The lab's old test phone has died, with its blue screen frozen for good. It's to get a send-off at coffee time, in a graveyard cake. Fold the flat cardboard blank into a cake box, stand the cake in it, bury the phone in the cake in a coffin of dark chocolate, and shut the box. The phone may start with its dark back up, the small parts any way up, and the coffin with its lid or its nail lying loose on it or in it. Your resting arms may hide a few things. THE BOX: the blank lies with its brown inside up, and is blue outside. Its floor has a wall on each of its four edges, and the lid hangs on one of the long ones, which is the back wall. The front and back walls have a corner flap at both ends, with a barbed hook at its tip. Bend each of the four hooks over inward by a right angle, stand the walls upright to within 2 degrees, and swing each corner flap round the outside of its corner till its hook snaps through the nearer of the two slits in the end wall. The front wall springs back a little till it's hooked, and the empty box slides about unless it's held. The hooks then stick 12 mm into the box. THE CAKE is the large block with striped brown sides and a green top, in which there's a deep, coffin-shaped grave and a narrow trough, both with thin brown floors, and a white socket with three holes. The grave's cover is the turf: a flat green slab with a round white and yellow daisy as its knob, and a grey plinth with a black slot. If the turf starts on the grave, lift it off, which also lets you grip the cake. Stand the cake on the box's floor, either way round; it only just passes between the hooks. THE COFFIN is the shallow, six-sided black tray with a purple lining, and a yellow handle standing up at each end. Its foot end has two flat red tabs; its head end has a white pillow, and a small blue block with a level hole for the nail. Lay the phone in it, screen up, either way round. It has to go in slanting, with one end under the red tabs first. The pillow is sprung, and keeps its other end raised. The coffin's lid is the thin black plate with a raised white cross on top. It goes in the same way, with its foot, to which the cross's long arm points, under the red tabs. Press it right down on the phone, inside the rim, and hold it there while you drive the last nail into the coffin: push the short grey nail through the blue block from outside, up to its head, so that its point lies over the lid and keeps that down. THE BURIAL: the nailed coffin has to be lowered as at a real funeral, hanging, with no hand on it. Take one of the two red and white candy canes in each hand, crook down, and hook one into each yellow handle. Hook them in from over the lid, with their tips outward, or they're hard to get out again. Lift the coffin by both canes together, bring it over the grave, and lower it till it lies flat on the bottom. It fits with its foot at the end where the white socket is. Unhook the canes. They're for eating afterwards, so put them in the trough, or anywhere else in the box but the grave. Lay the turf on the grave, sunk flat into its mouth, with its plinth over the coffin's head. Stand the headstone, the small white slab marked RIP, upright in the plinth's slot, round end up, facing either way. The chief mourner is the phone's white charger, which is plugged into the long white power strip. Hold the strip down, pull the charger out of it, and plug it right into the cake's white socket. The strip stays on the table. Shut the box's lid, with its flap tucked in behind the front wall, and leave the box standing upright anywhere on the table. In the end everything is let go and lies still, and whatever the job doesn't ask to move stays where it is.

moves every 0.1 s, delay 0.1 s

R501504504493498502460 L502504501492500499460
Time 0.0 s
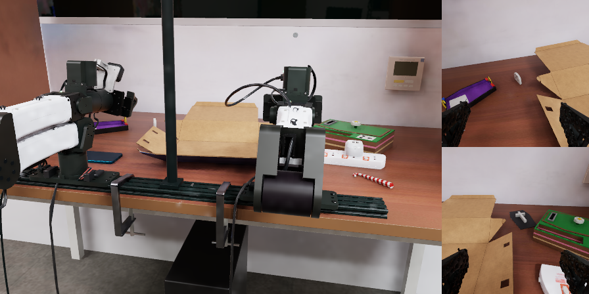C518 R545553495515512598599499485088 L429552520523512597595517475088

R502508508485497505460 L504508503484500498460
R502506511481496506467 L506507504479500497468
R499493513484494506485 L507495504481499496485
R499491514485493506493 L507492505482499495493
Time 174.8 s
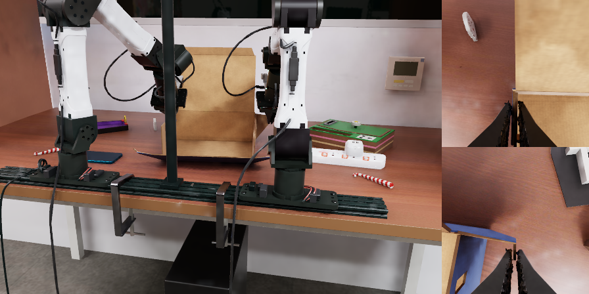C518 R537575537499586550600499503002 L463572544503577563600503492006

R499500496499529500499
R499500497499529500499
R499499498499529501499
R500498501500529500499
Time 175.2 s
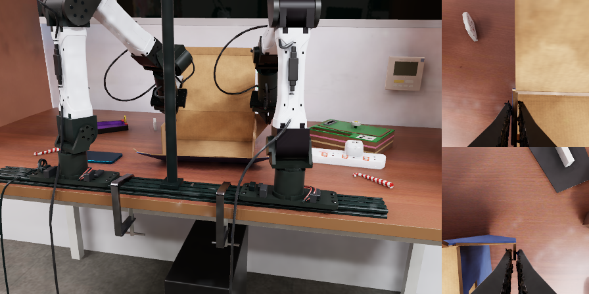C518 R536575536514587548596499472002 L463572544503577563600503492006

R500498504501529500499
R500498504501529500499
R501498504501521500499
R502498504501513500499
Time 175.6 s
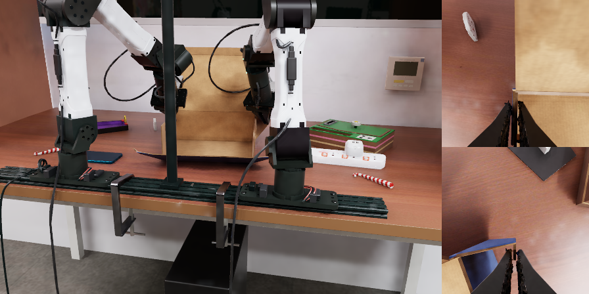C518 R535575537525587543587499451002 L463572544503577563600503492006

R502499503501507500499
R502499503501505500499
R502499503500504500499
R502499503500503500499
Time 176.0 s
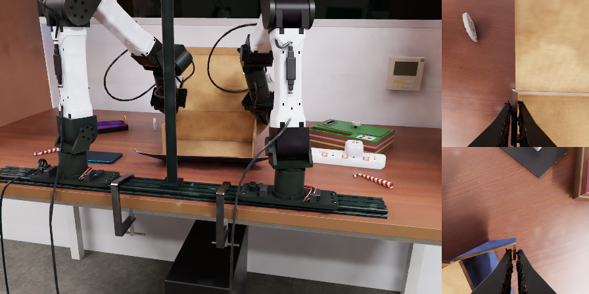C518 R535575536527587541584500446002 L463572544503577564600503491006

R502499503500503500499
R502499503
R502499503
R502499503
R502499503
R502499503
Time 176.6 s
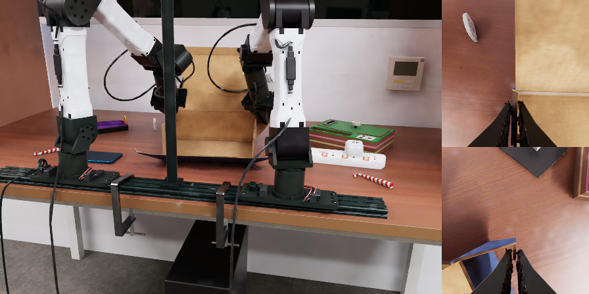C518 R535575537528587541583500445002 L463572544503577564600503491006

R501499503
R501499502
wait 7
R500499501501500499519
R500499501501500499519
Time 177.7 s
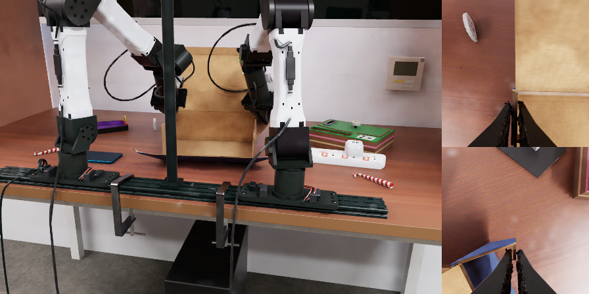C518 R535575537528587540583499444007 L463572544503577564600503491006

R500500501500500500513
hold
hold
hold
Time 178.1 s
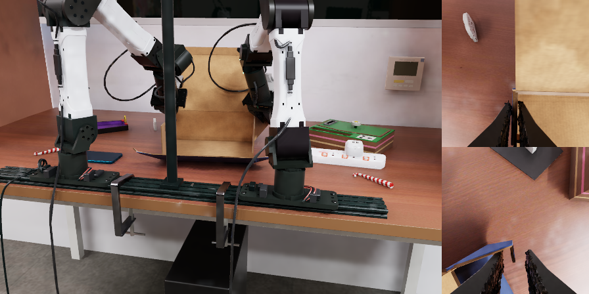C518 R536574537529587540582499443020 L463572544503577564600503491006

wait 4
R499490500
R498480499
R498470499
R499464501503500499500
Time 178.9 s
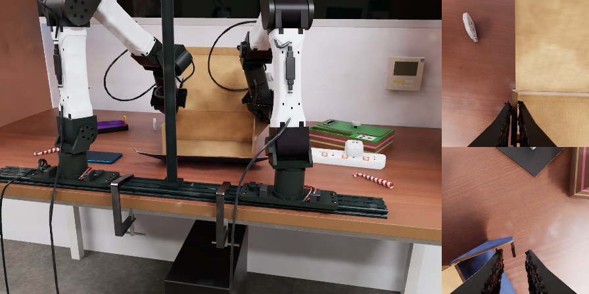C518 R535573536528588537582498443020 L463572544503577564600503492006

R500469502505500499500
R500474502506500499500
R501479500505500499500
R501480500505500499500
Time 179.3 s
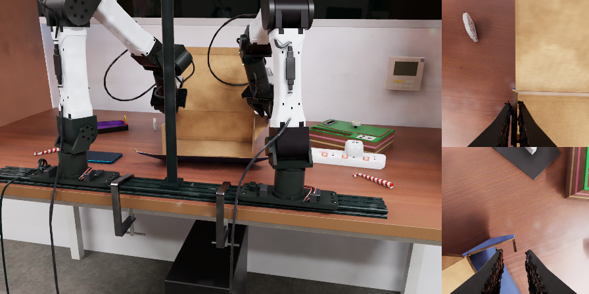C518 R535570536528589536582497443020 L463572544503577564600503492006

R501480501505500499500
R501480501506500499500
R501480501506500499500
R501480501505500499500
R501481501505500499500
R500481501505500499500
R501481501505500499500
R501481501505500499500
R501481501505500499500
R501481501505500499500
R501481501505500499500
R501483501505500499500
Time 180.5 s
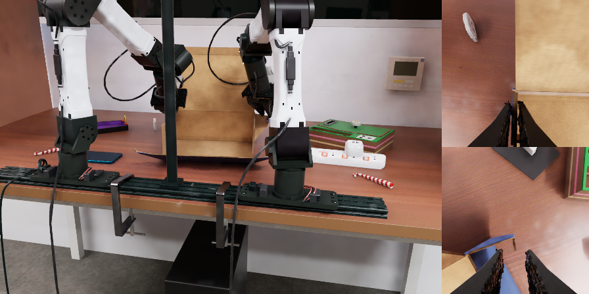C518 R535567536528588538582498443020 L463572544503577564600503492006

R501489501503500499500
R501496500
hold
hold
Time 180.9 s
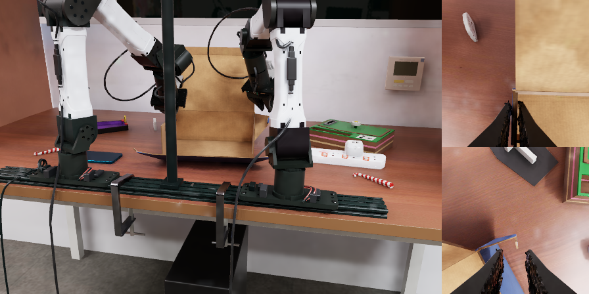C518 R535565537527587540583500444020 L463572544503577564600503491006

R502500499
R502500499
R502500499
R502500499
R502500499
R502500499
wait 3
R500492499501492499540
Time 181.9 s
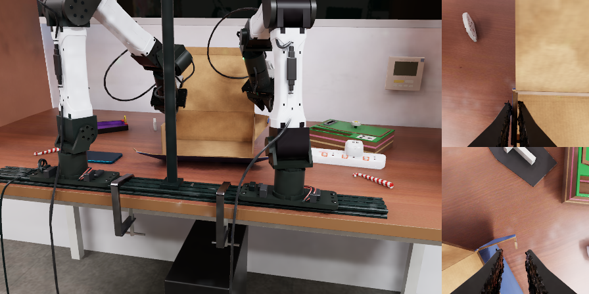C518 R535565537528587540582500443020 L463572544503577564600503491006

R499484498503485499540
R498482497504478499540
R496489494502474500528
R498501491499473499517
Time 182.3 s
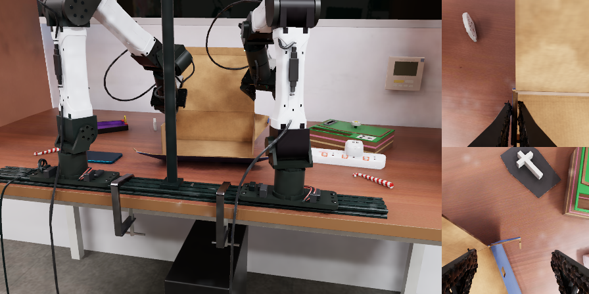C518 R534557537524583550589502455077 L463572544503577564600503491006

R497508491498472499500
R495510491498471500500
R494509492499470500500
R493510492500469500500
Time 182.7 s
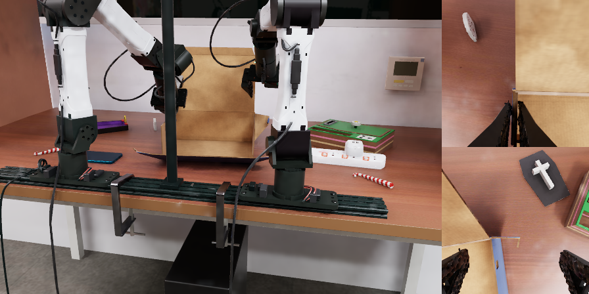C518 R535555536513581557597501477087 L463572544503577564600503491006

R492512492500469500500
R491515492500469501500
R491516492501469501500
R490519491501469501500
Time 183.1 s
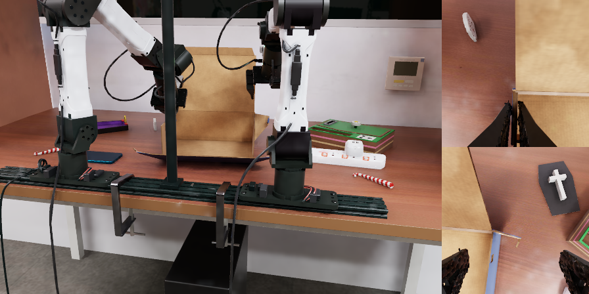C518 R535556535497580560600499506087 L463572544503577564600503491006

R489520491502469501500
R490516492501476502500
R490516492500481503500
R491517493500484503500
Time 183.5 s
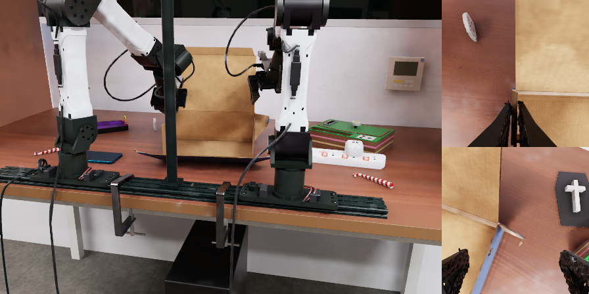C518 R534558534485578560596497527087 L463572544503577564600503491006

R493520493499485503500
R494522493499486503500
R494524493499486503500
R494524493497489503500
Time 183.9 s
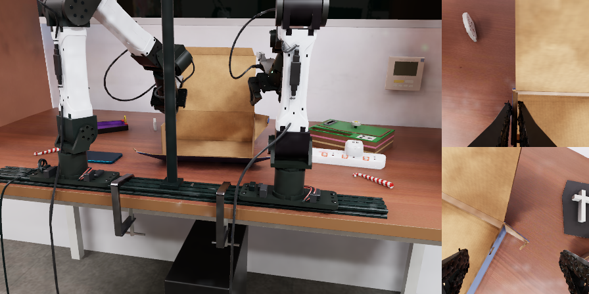C518 R533559534478576561592495539087 L463572544503577564600503491006

R495523493496492503500
R496521494496494504500
R497520494495496504500
R497520494495497504500
